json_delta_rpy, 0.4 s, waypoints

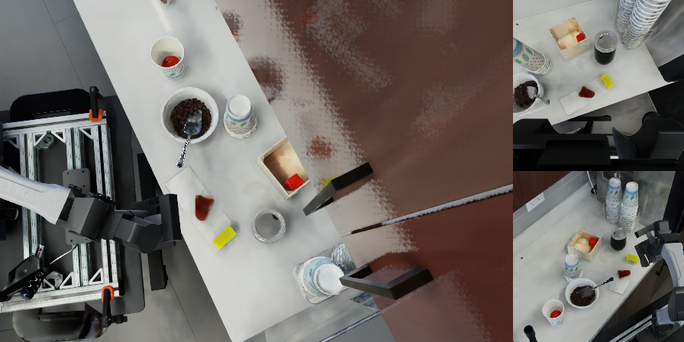R 238 -97 173, 51 1 -86, 1 -100 -1, 58. Camera 444 -199 1246, 3 19 -98, 99 -12 1

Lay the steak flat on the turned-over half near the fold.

{"done": true}
